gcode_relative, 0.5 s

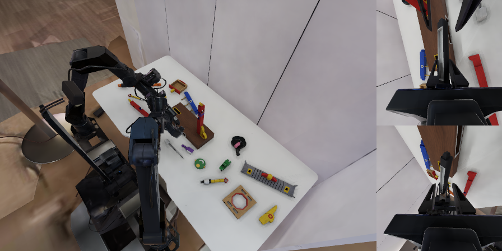R 341 35 132, 59 41 -69, -80 16 -58, 41. L 371 98 106, 36 -56 -75, -82 18 -54, 25. Camera 30 -471 900, 37 43 -82, 76 -65 0

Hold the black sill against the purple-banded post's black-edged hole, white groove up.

T1 G91 G1 X1.5 Y4.9 Z-3.7 A0.3 B0.7 C-0.9 S41.6
T2 G91 G1 X0.0 Y0.0 Z0.0 A0.0 B0.0 C0.0 S0.0
